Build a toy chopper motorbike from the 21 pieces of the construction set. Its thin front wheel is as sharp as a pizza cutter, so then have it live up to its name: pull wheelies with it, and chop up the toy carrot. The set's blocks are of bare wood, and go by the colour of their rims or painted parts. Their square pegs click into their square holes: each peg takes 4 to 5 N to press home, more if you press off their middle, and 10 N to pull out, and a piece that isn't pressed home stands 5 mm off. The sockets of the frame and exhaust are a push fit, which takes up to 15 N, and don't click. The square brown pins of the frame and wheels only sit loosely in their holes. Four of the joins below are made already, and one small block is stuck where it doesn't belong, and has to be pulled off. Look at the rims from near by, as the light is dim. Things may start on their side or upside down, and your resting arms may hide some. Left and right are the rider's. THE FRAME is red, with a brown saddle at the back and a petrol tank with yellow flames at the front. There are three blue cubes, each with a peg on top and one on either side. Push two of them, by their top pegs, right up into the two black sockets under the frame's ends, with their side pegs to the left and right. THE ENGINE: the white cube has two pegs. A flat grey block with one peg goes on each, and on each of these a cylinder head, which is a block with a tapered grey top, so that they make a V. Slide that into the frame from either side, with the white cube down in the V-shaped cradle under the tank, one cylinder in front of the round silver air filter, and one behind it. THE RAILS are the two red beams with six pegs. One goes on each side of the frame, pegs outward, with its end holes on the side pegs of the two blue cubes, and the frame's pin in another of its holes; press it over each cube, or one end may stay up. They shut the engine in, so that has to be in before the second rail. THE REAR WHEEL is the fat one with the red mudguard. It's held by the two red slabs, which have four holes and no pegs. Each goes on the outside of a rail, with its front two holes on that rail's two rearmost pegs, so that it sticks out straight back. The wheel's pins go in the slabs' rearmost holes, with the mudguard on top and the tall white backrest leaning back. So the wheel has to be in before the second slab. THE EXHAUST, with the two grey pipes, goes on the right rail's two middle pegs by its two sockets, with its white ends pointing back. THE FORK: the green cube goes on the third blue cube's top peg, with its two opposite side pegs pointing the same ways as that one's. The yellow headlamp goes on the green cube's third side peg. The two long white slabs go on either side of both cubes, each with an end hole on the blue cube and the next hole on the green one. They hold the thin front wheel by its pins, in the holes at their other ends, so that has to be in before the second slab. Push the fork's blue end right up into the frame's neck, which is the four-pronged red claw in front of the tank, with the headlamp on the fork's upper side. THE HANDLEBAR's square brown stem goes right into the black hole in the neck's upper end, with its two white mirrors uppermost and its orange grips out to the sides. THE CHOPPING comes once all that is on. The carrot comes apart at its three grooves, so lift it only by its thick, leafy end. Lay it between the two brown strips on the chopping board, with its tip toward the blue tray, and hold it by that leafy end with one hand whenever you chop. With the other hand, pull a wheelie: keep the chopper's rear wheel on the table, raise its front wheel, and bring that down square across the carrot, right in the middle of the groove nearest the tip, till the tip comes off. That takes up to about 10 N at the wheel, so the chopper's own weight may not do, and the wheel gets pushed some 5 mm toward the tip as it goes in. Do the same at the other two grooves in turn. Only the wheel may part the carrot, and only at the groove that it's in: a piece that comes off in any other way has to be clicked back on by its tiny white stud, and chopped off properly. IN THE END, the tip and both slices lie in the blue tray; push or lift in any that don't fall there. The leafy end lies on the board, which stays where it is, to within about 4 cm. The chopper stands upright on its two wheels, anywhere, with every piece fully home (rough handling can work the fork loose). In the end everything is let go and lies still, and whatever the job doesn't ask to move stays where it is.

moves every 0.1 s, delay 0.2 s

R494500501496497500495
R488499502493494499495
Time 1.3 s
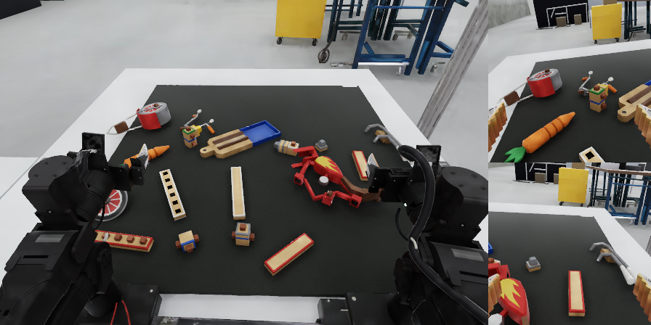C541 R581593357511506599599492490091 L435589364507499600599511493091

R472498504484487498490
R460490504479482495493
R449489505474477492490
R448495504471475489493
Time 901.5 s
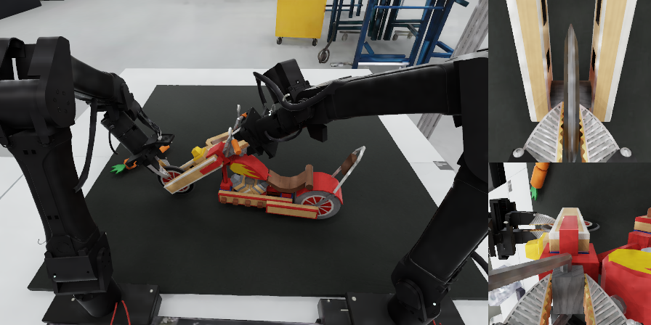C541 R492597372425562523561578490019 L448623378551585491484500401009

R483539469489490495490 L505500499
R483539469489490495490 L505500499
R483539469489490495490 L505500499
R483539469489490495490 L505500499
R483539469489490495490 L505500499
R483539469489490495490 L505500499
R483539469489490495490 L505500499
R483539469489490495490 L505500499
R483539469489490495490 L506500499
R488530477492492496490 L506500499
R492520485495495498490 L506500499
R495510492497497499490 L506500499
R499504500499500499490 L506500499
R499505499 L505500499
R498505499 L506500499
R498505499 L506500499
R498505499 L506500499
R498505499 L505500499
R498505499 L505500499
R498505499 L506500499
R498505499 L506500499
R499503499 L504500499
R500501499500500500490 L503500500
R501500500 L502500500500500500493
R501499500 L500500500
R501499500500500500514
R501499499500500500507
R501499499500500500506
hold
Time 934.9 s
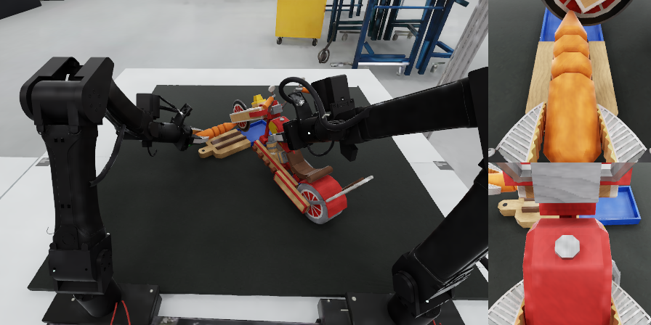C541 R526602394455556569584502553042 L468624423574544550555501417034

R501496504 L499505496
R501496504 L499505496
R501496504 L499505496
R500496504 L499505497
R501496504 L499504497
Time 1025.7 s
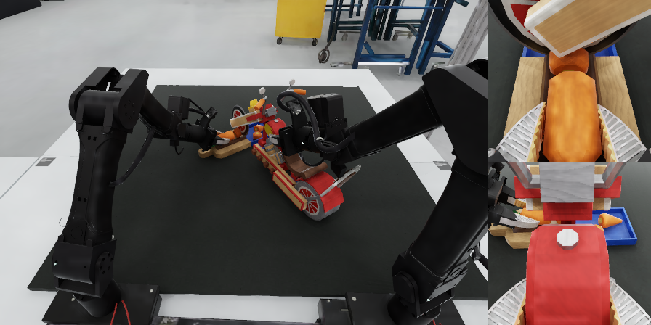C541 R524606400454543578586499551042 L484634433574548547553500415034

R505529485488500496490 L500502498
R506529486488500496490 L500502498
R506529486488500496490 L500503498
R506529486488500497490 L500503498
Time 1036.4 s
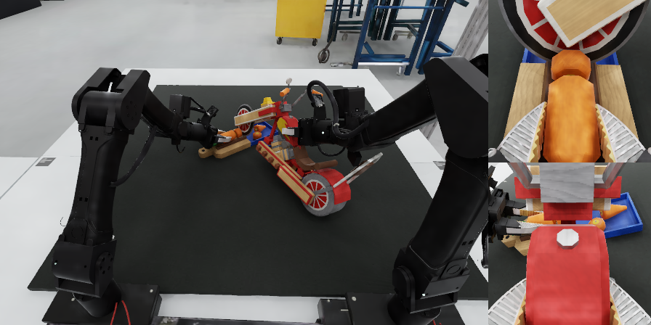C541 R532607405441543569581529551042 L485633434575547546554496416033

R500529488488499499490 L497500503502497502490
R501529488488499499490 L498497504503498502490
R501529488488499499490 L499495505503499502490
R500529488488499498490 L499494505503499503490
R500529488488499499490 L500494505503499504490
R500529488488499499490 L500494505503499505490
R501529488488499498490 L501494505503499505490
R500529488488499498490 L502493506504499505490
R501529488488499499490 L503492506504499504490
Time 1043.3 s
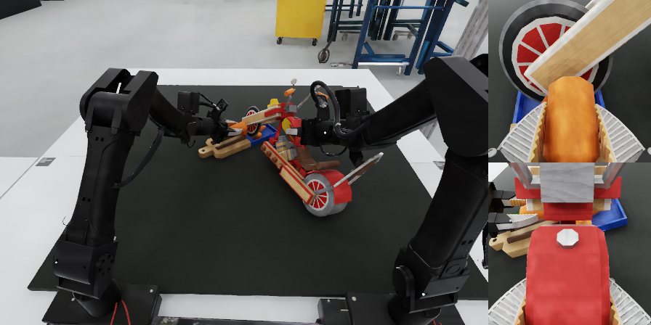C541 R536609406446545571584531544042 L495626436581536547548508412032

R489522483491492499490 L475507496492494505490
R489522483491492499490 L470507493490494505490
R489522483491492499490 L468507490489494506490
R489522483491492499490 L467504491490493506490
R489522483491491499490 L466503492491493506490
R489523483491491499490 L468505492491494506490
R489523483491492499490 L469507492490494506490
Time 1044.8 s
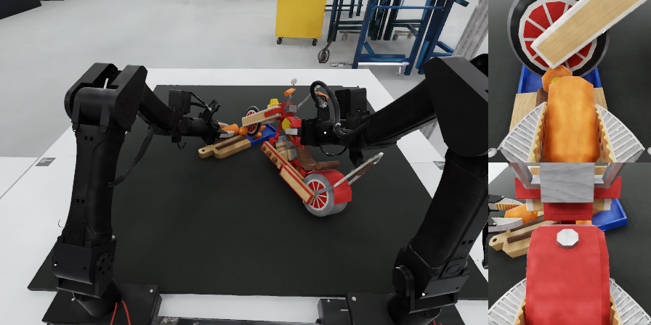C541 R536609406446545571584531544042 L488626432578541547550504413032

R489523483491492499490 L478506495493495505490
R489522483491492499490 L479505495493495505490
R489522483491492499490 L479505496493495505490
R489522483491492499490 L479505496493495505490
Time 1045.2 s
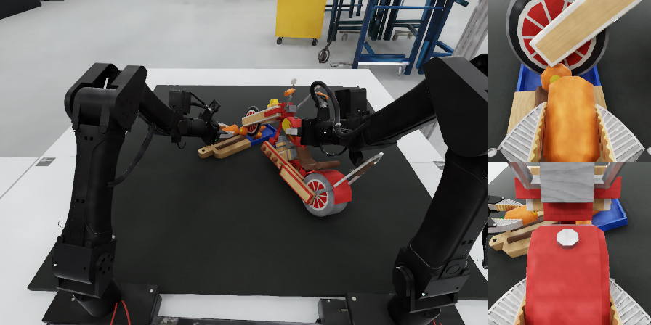C541 R536609406446545571584531544042 L488626432578542547550504413032

R489522483491492499490 L479505496493495505490
R489522483491492499490 L479505496493495505490
R489523483491492499490 L478505496493495504490
R489522483491492499490 L480506496493495504490
R489522483491492499490 L485509496493496504490
R489522483491492499490 L491513494492497504490
R489522483491492499490 L492514493492497503490
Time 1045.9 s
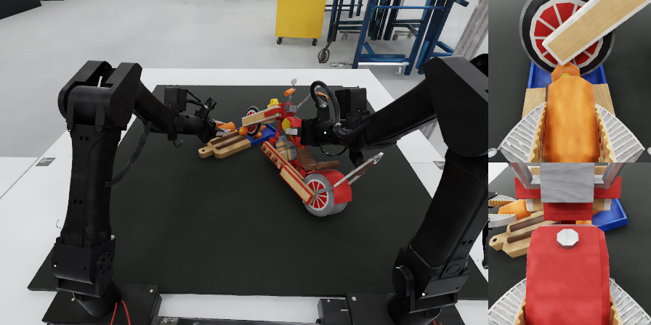C541 R536609406446545571584531544042 L485624432577542548551505414032

R489523483491492499490 L492512494493497503490
R489523483491492499490 L492512494493497503490
R489523483491492499490 L492511495493497503490
R489522483491492499490 L492510496493497503490
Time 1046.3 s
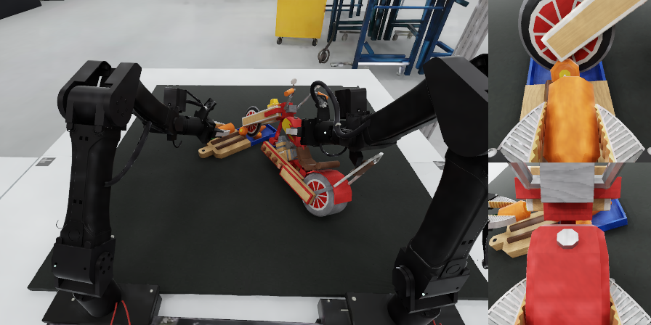C541 R536609406446545571584531544042 L485624432577543548551504414032

R489522483491492499490 L492511496493497503490
R489522483491492499490 L493510496494497503490
R489522483491492499490 L492510496494497503490
R489522483491492499490 L492510496494497503490
R489522483491492499490 L492510496494497503490
R489522483491492499490 L492510496494497503490
R489523483491492499490 L493510496494497503490
R489522483491492499490 L493510496494497503490
R489523483491492499490 L493508497495497503490
R489523483491492499490 L494507498496498502490
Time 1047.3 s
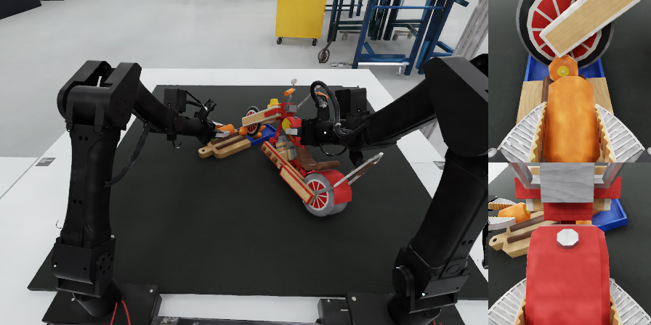C541 R536609406446545571584531544042 L485625431576544547551503414032

R489523483491492499490 L494506499497498502490
R489522483491491499490 L494506499497498502490
R489523483491492499490 L495505499497498502490
R489523483491492499490 L493507498497498501490
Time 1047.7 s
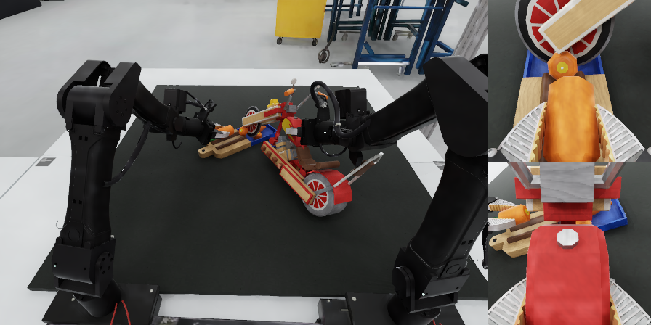C541 R536609406446545571584531544042 L484626431576545547552502414032

R489522483491492499490 L491508498497498501490
R489522483491492499490 L486511496498498500490
R489523483491492499490 L484513496
R489523483491492499490 L487510497
R489523483491492499490 L490507498502500498490
R489522483491492499490 L493507498502500498490
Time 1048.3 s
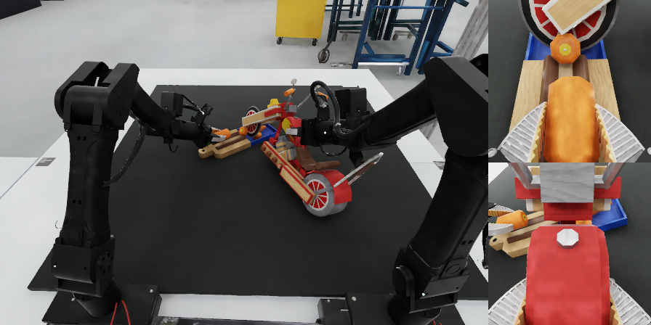C541 R536609406446545571584531544042 L480629430574547548554500416032

R489522483491492499490 L494508497
R489523483491492499490 L496509498
R489523483491492499490 L498511498
R489522483491492499490 L500514497
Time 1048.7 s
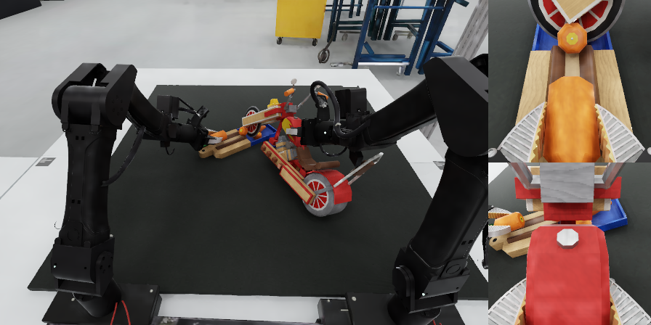C541 R536609406446545571584531544042 L478630430574546550555502417032

R489522483491492499490 L500517497499502498490
R489522483491492499490 L500519496498502498490
R489523483491492499490 L500521496497502498490
R489523483491492499490 L499523495496502499490
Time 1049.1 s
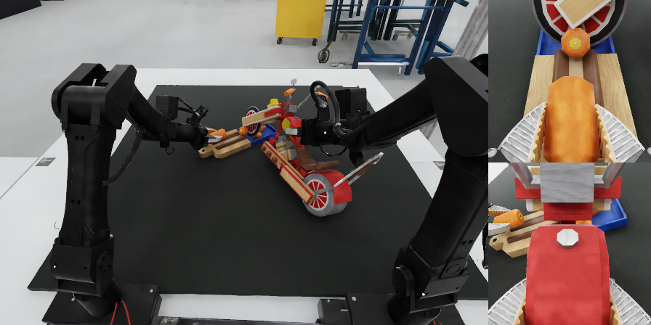C541 R536609406446545571584531544042 L478628430574543551555504417032

R489522483491492499490 L499524494495501499490
R489522483491492499490 L499524494495501499490
R489522483491492499490 L499524494495501499490
R489522483491492499490 L499524494495501499490
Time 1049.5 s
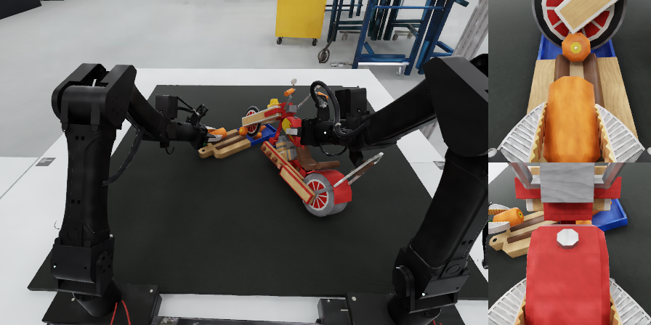C541 R536609406446545571584531544042 L478628430575543551555505416032

R489523483491492499490 L499524494495501499490
R489523483491492499490 L499524494494501499490
R489522483491492499490 L499524495494501499490
R489523483491492499490 L499524495494501499490
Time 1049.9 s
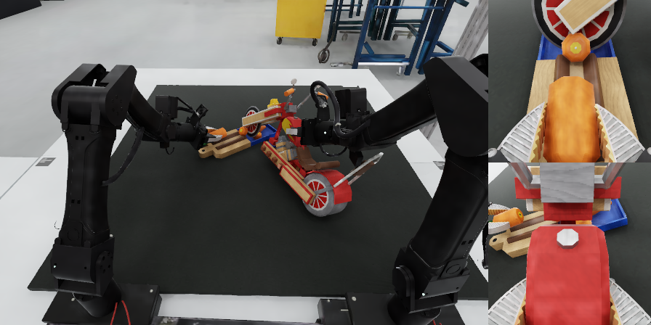C541 R536609406446545571584531544042 L478628430575542551555505416032

R489523483491492499490 L499524494494501499490
R489522483491492499490 L499524494494501499490
R489522483491492499490 L499524495494501499490
R489522483491492499490 L499524494494501499490
R489523483491492499490 L499524495494501499490
R489523483491492499490 L499524495494501499490
R489523483491492499490 L499524494494501499490
R489522483491492499490 L499524495494501499490
R489522483491492499490 L499524495494501499490
R489522483491492499490 L499524494494501499490
R489522483491492499490 L499524495494501499490
R489523483491492499490 L499524495494501499490
R489523483491492499490 L499524495494501499490
R489522483491492499490 L499524495494501499490
R489522483491492499490 L499524495494501499490
R489522483491492499490 L499520495495501499490
R489522483491492499490 L499510497
R489522483491492499490 L499504499
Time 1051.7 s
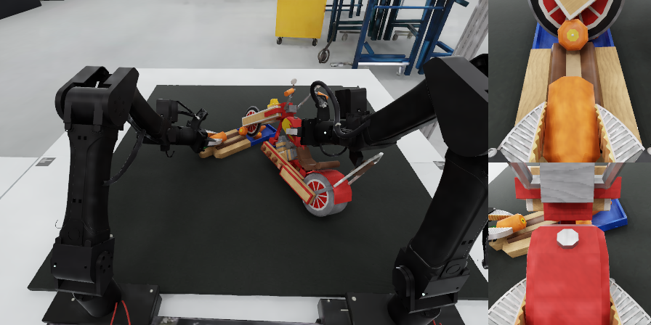C541 R536609406446545571584531544042 L478633429575544549554502416032

R489522483491492499490 L500504499
R489522483491492499490 L500504499
R489522483491492499490 L500504499499500500516
R489522483491492499490 L500505499499500500516
R489522483491492499490 L500504499499500500514
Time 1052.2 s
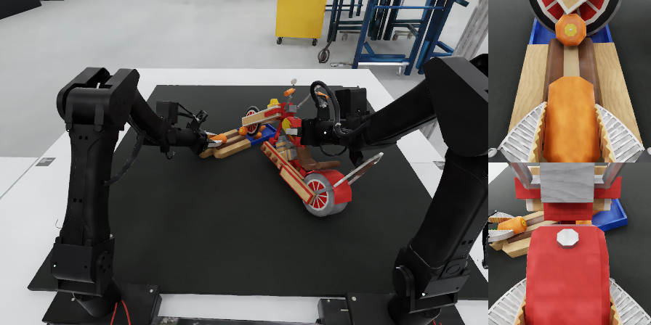C541 R536609406446545571584531544042 L478633429576543549554502416033

R489522483491492499490 L500504499
R489522483491492499490 L500504499
R489522483491492499490 L500504499
R489522483491492499490 L500500500
R489522483491492499490 L500497500
R489523483491492499490 L502490501
R489522483491492499490 L504482503499500501500
R489522483491492499490 L512481509497499504500
R489522483491492499490 L521477516495499507500
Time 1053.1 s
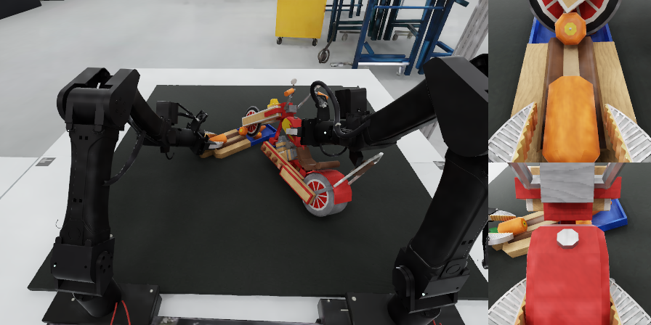C541 R536609406446545571584531544042 L478634429576544548554501416047

R489522483491492499490 L528478523495498510500
R489522483491492499490 L533487521493498512500
R489522483491492499490 L528500513491498512500
R489522483491492499490 L519514508489497512500
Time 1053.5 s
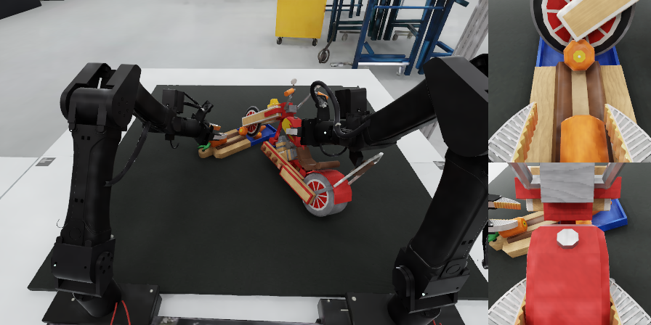C541 R536609406446545571584531544042 L485625436574547548553502415047

R489522483491492499490 L512522504488496512500
R489522483491492499490 L510521503489496512500
R489523483491492499490 L510514503491497510500
R489522483491492499490 L510509503493497509500
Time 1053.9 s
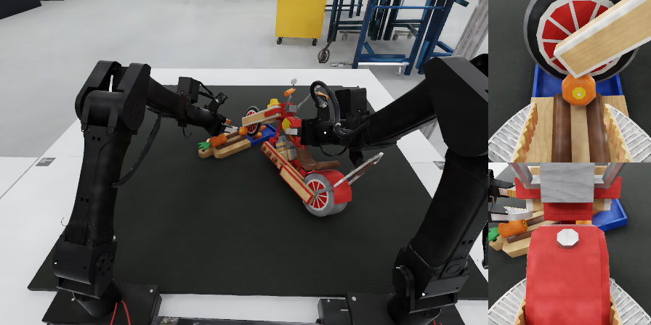C541 R536609406446545571584531544042 L490626439571555545553501415047

R489522483491492499490 L509509502495498508500
R489522483491492499490 L508510501495498508500
R489522483491492499490 L509509501495498508500
R489522483491492499490 L510508502495498508500
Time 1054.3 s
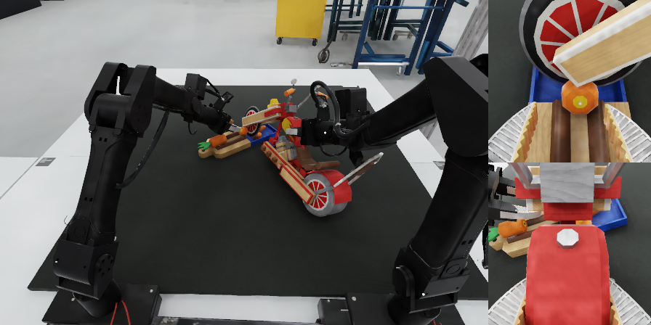C541 R536609406446545571584531544042 L493627441567560543554499416047

R489522483491492499490 L508506500496498507500
R489522483491492499490 L505506499497499506500
R489522483491492499490 L503507497497499505500
R489522483491492499490 L502506499498499504500
